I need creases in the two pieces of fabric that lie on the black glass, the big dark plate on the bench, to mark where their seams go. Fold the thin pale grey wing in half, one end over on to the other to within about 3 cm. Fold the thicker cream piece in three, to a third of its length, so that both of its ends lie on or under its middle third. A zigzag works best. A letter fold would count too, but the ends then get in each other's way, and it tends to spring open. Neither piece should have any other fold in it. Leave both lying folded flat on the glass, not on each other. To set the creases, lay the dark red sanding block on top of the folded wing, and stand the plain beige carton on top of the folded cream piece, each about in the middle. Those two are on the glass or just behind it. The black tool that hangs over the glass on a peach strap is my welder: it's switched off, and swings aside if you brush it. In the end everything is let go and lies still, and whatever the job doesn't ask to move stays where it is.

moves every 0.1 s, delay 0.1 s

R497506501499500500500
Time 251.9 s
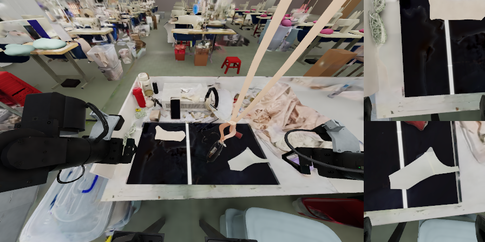C551 R600578279503589546600501493098 L450582288503589545600501493098

R494512503498499500500
R486529507495498500487
R479539510493498499487
R473550513491498498480
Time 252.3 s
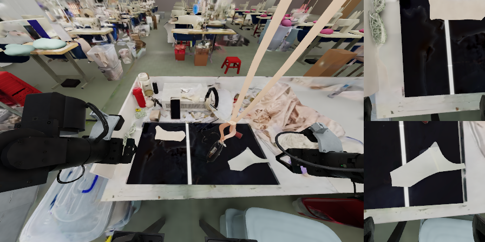C551 R594591281498593537600504497083 L450582288503589545600501493098

R473555516491498497487
R474558518491499496480
R476559520491500496487
R477560522491500496480
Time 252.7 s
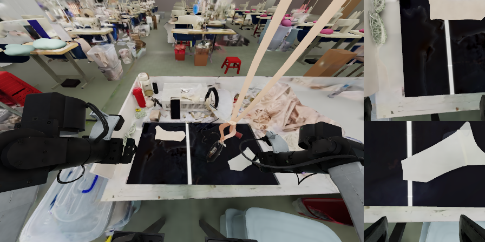C551 R584609285496597525600503503061 L450582288503589545600501493098

R477564523490500497487
R478563521490501497483
R479558519491501497489
R486541515495501497491
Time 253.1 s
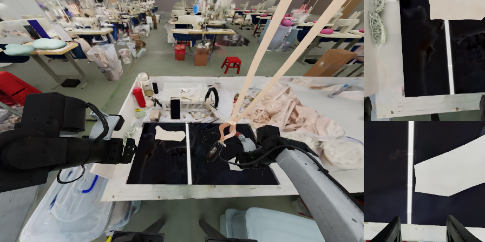C551 R574632292497599510600503507038 L450582288503589545600501493098

R492528512497502498500
R498513507499502498500
R500506503
R500503500
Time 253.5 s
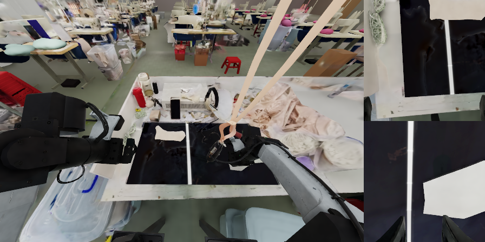C551 R573637295498599510600501506035 L450582288503589545600501493098

R499502498
R499502496
R498503496
R498502496
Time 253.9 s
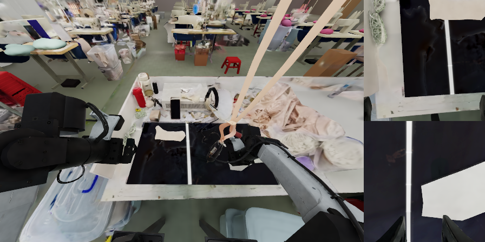C551 R573637295498599511600501505035 L450582288503589545600501493098

R499502496
R499502497
R500502498
R500501498
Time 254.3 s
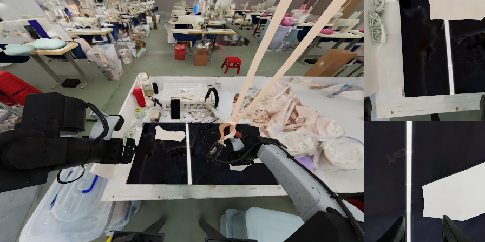C551 R573637295499599510600501505035 L450582288503589545600501493098

R500501498
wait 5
R500504499
R500508498
R501516498
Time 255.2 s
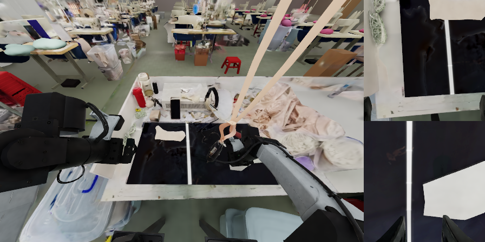C551 R572638294498600508600502505035 L450582288503589545600501493098

R502522500502501500500
R503524503
R504523506504501499500
R504516510504501499500
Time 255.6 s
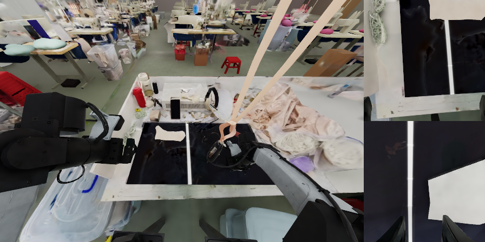C551 R571646290497600505600502505035 L450582288503589545600501493098

R504511511505501499500
R504506511505501499500
R503503509504501499500
R503502507503501499492
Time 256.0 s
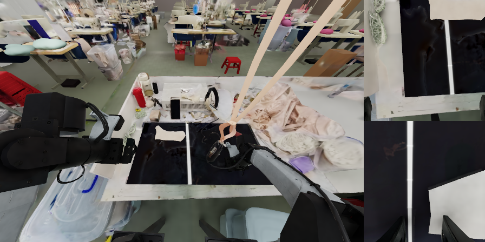C551 R572649291498600506600502505034 L450582288503589545600501493098

R503502507503500499492
R502502506503500500491
R501502506503500500494
R501503505502500501492
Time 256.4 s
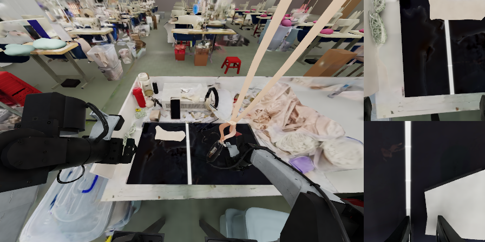C551 R572649292499600507600500505023 L450582288503589545600501493098

R500503504502500501494
R499502504502500501493
R498503504502500501495
R498503504501500502493
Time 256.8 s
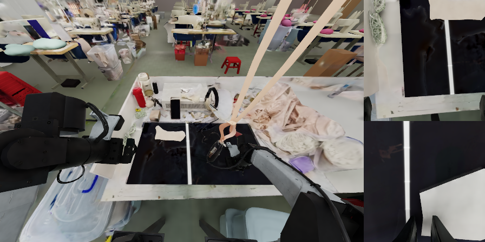C551 R574649292500600507600499504013 L450582288503589545600501493098

R498503503501500502495
R497503503
R496503503
R496503503501499502491
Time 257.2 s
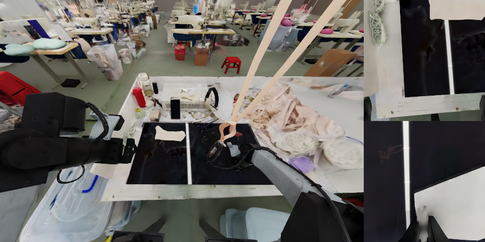C551 R574649292500600508600499503010 L450582288503589545600501493098

R496503503501499502491
R496504503501499502493
R496504503501500502493
R496504503501500502493
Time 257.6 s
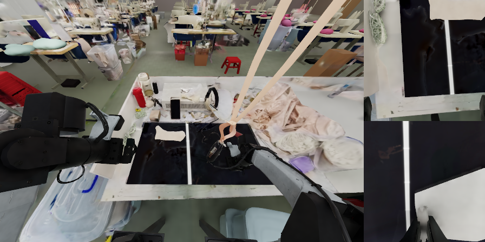C551 R574649292500600508600499503008 L450582288503589545600501493098

R496503503
R496504503
R496504503
R496504503
R496504503
R496504503
R496504503
R496504503
R496504503
R496504503
R495499501500499501493
R493494499499499501493
R491480498496498499493
R489466497494498498493
R496448499491496497493
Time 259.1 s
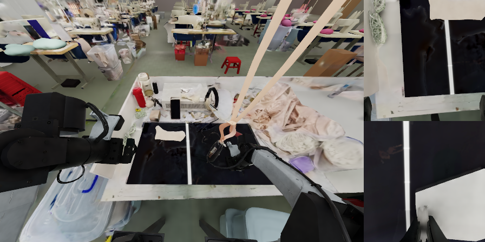C551 R572647293500600507600500505008 L450582288503589545600501493098

R508436498489495495493
R522434495487493494493
R529440489485490494493
R540450484485488494493
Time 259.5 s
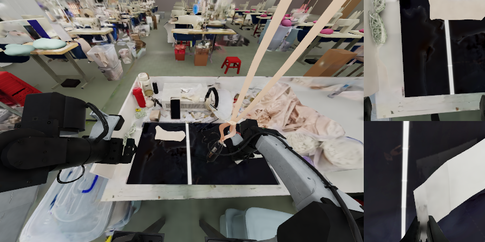C551 R577626301503600504599496512008 L450582288503589545600501493098

R547455484486487494493
R552463487488486495493
R555469491491485496493
R555483492493486497493
